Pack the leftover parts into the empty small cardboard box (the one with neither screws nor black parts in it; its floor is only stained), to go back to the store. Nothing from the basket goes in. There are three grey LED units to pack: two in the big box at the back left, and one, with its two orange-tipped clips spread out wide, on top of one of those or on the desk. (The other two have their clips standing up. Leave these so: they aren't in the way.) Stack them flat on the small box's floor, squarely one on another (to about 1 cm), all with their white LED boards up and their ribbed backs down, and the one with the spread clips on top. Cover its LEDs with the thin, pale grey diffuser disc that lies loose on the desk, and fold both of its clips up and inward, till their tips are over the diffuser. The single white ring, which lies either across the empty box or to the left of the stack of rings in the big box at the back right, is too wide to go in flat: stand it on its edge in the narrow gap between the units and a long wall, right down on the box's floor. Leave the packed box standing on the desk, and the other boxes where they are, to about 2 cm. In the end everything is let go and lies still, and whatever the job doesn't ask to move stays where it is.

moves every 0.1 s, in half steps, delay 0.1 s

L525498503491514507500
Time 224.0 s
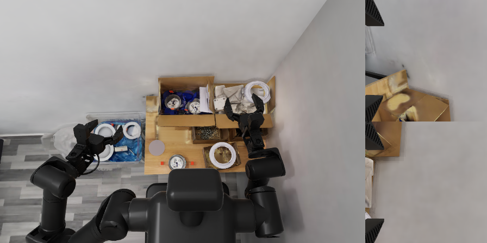C573 R557732356483522596598500518108e573767232 L417742327522558578597497475108e383730206

L551496507482530517500
L570494513473544526500
L582494513468550531500
L587492517466552533495
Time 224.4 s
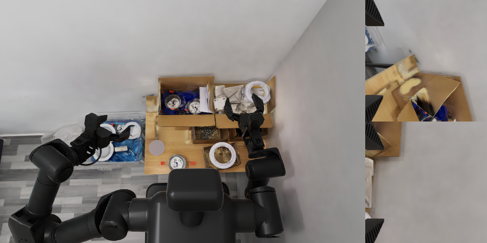C573 R557732356483522596598500518108e573767232 L430741328531572562588503452108e374713223

L589492516464554533495
L587494515464552533494
L583494515466550531500
L568496513471542526500
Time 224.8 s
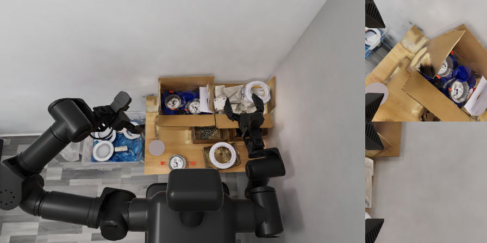C573 R557732356483522596598500518108e573767232 L451739330529593524557503418102e377678258

L556496513479532521500
L529500508489516511500
L508500503
hold
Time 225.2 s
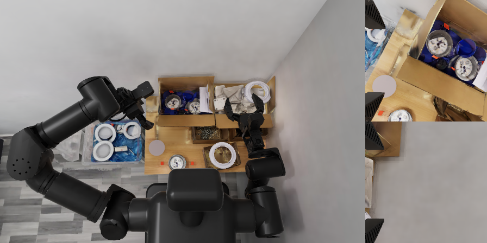C573 R557732356483522596598500518108e573767231 L458739332523597512545500411101e388666272

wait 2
R500502498e499500496
R501508494e502500482
R500518486e503498459
R501530478e504494439
R500538470500502500500e506490421
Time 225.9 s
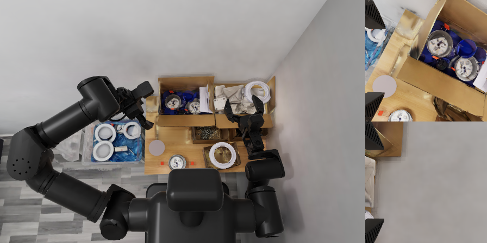C573 R558734354483521596599500517108e573766224 L458739332523597512545500411101e388666272

R499544462e505482404
R498550452e506472394
R497550444500502498500e507460386
R495548434e508446378
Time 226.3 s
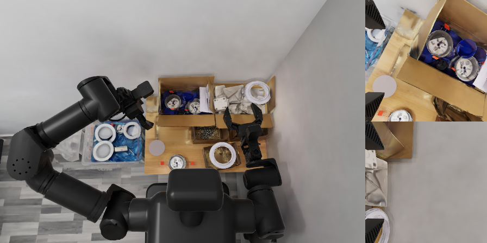C573 R558741346485519597599499515108e574761206 L458739332523597512545500411101e388666272

R492550426e508434380
R494542422e509422384
R491532418498498498500e508410390
R489524415e508398396
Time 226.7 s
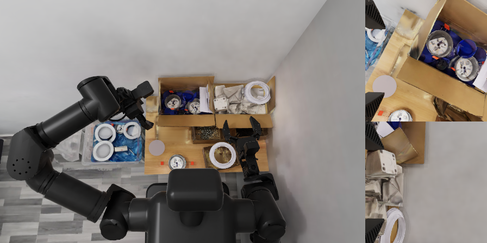C573 R557747332485518597599499515108e575747184 L458739332523597512545500411101e388666272

R487520415498498500500e508392408
R487510417e506388421
R487506421496496501500e505390435
R486498427498496502500e505394449
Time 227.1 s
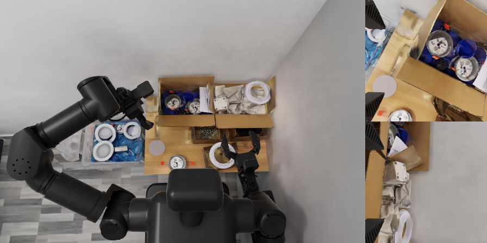C573 R555747316484517597599499517108e576727168 L458739332523597512545500411101e388666272

R488494437e503402461
R489496445e502414471
R492494457496498503500e504428481
R494494469e502448488
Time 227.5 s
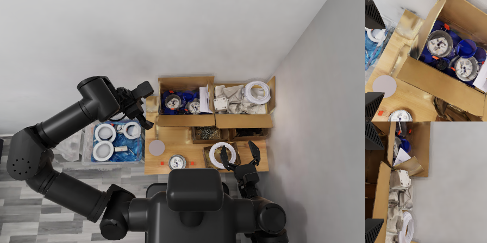C573 R553745305483517597598500518108e577710161 L458739332523597512545500411101e388666272

R495496480e501468494
R497498492e502488498
hold
hold
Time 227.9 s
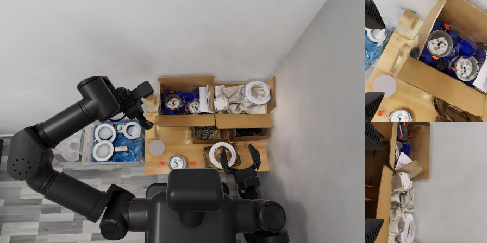C573 R552744303482518597598500518108e577705160 L458739332523597512545500411101e388666272

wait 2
R499526496494500499500e500502500
R500580486475500495500e500504500
R501620474460500491500e498504500
R501596474467498494500e498504500
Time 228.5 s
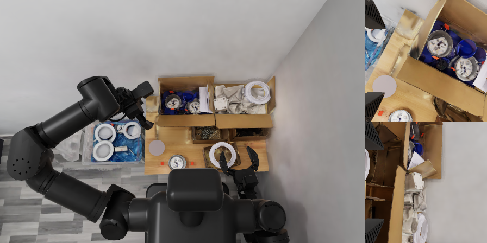C573 R552759300483534593598500518108e577705160 L458739332523597512545500411101e388666272

R498538488488500498500e500502500
R500506498
hold
hold
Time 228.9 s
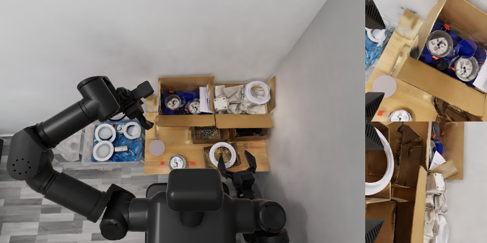C573 R552764298483539590598500518108e577706160 L458739332523597512545500411101e388666272

hold
hold
R500500500500500500460
R500500500500500500460
R500500500500500500460
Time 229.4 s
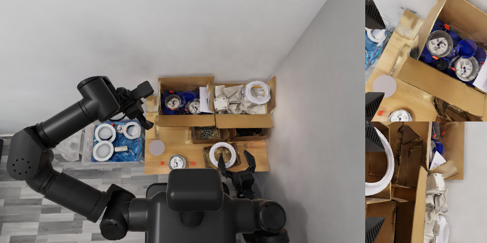C573 R552764298483539591598500518089e577706160 L458739332523597512545500411101e388666272

R500498500500500500460
R500498500500500500460
R500500500500500500460
R500500500500500500460
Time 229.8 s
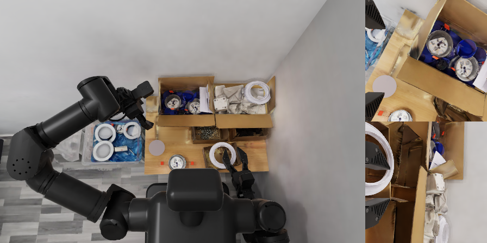C573 R552764298483539591598500518037e577706160 L458739332523597512545500411101e388666272

R500500500500500500464
R500500500500500500476
R500500500500500500490
R500502500498500500493
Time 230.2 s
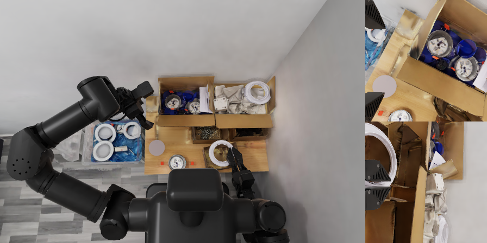C573 R552763298483539591598500518009e577706160 L458739332523597512545500411101e388666272

R500502500498500500493
R500500500500500500493
hold
hold
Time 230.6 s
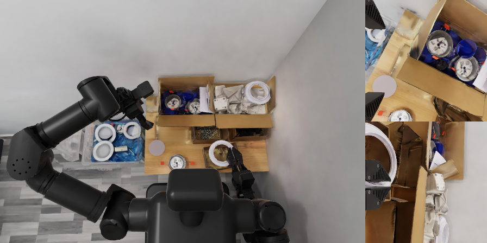C573 R552764298483539590598500518009e577706160 L458739332523597512545500411101e388666272

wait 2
R499478508508500501493e500500500
R497430523523500505493e500500500
R496392529535500507493e500500500
R497406521531500506493e500500500
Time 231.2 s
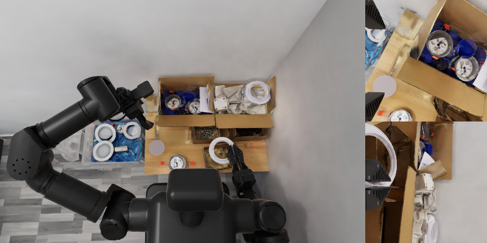C573 R552751302482525595598500518009e577706160 L458739332523597512545500411101e388666272

R499458508512500502493e500500500
R500492502
hold
hold
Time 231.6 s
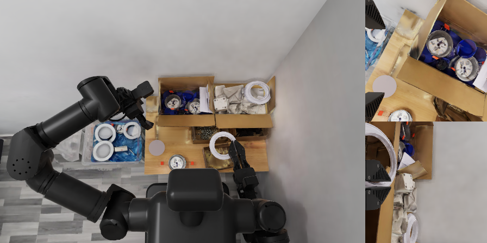C573 R551746303482520596598500518009e577706160 L458739332523597512545500411101e388666272

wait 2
R501494504504500501493e500508502
R505480520512498500493e501532508
R509460539524498499493e500564516
R516436556534500499493e500592528
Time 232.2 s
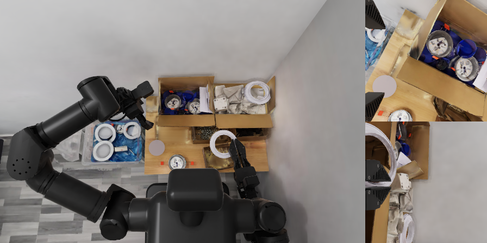C573 R552742307481512597598499519009e577713162 L458739332523597512545500411101e388666272

R521418564542502500493e499610540
R527400567548504500493e497618555
R533390564550504499493e497618569
R536384558549504502493e496612577
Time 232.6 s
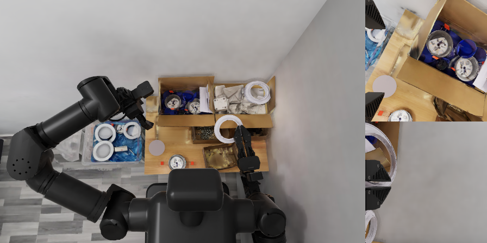C573 R557724319483482597598494516009e577732172 L458739332523597512545500411101e388666272

R537388548547504502493e495598581
R533398536540504501493e494580577
R527420525530504500493e496558563
R518448512520502501493e497534541
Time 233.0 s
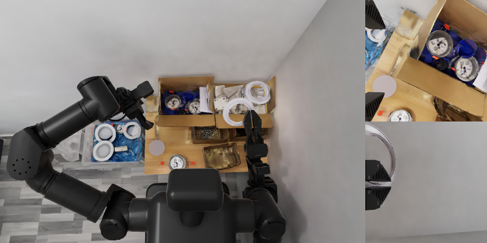C573 R563705327485456589599490512009e577748184 L458739332523597512545500411101e388666272

R509478505508502501493e498514518
R502494502
hold
hold
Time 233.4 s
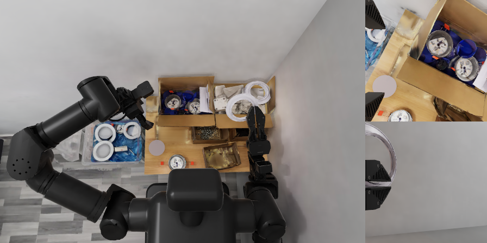C573 R564702327486453587599490511009e577751188 L458739332523597512545500411101e388666272

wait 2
L502532486499510504500
L506564469497520508500
L511602444494532513500
L512618438494536517500
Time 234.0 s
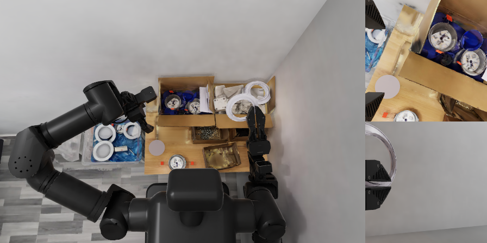C573 R564702327486453587599490511009e576751188 L458749328519598509534503406101e388669274

L511626430494538517495
L511624430494540517495
L511624428492540517495e532520546
L513622430492538517500e546522554
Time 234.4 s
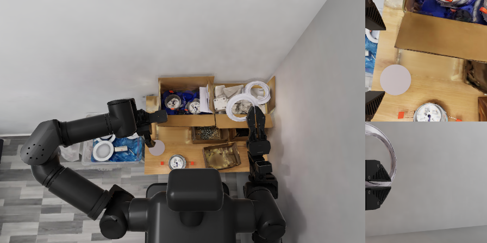C573 R564702327486453587599490511009e576751188 L461774316508600503507503400097e392674281

L508602440494530515500
L507584449496526513500
L504546471497514506500
L502516484
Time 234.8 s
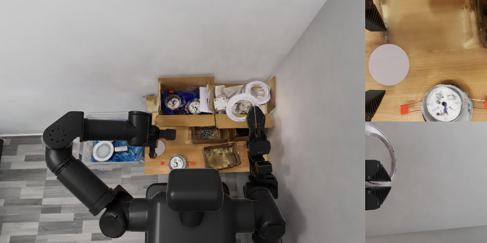C573 R564702327486453587599490511009e576751188 L462790307500600500489500401096e398678289

hold
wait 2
L500524500
L500546500
L497550494
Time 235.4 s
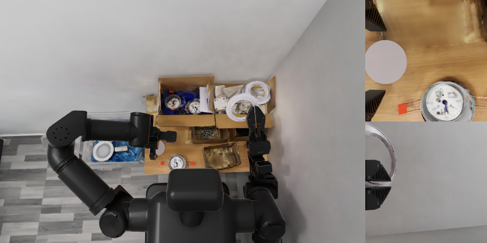C573 R564702327486453587599490511009e576751188 L462794307500600500489500401096e399680290

L499540496
L500520498500500500494
L500506498500500500494
L500498498500500500488
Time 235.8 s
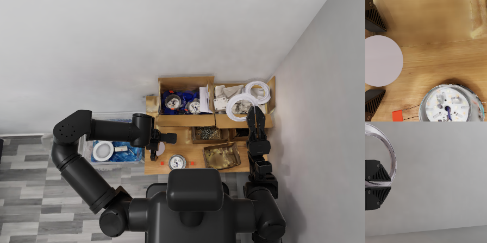C573 R564702327486453587599490511009e576751188 L462798307500600500490500401093e400683292

L500496498500502500489
L499498496500502500488
L499502496500500500488
L499504496500500500488
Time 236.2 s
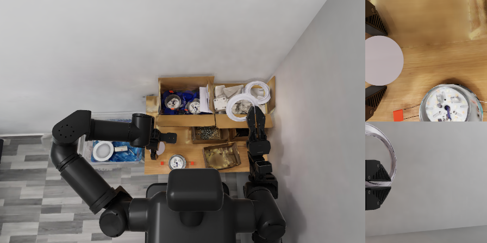C573 R564702327486453587599490511009e576751188 L462797307500600500489500401085e400683291

L499504496500500500494
L499504496500500500494
L499478496498500500494
L499452496498500500504
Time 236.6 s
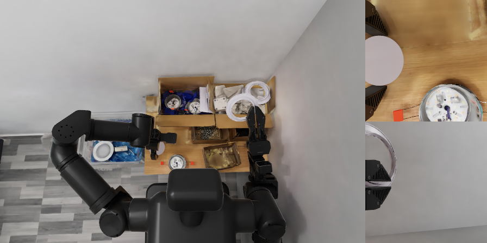C573 R564702327486453587599490511009e576751188 L462797306500600499490499401085e400681290

L503436504
L503436504
L501462504
L501488504
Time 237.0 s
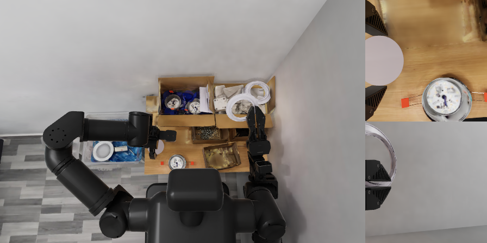C573 R564702327486453587599490511009e576751188 L462785307500600500490500401085e399676288

hold
hold
L522498481500510500500
L544496464500518500500
L569494444500526500500
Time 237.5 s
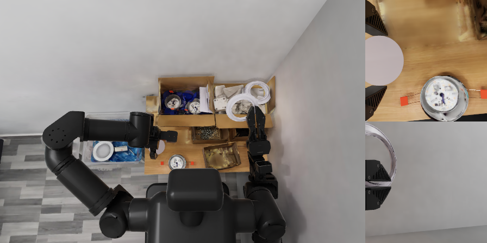C573 R564702327486453587599490511009e576751188 L466785304500600500484500401085e403675291

L580494437500530500500
L586494434500532500500
L584494436500530500500
L570494446500526500500
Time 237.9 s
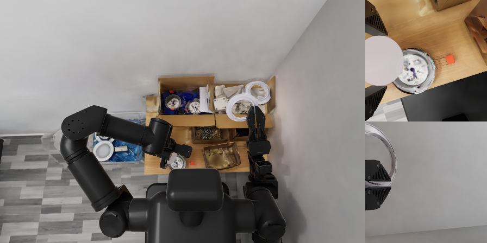C573 R564702327486453587599490511009e576751188 L480784292500600500467500406085e414674297

L557494458500522500500
L530498480500510500500
L511500494
hold
